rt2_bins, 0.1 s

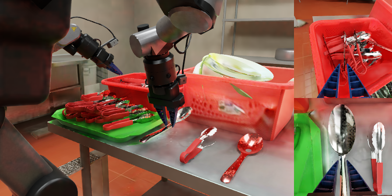R 355 -198 60, 30 5 -95, 17 -99 0, 21. L 486 236 154, 74 -24 -63, -15 -97 20, 16. Camera -234 -723 352, 66 71 -26, 73 -68 0

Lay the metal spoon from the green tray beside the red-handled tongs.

0 128 126 127 128 128 128 255 129 127 128 128 128 128 216
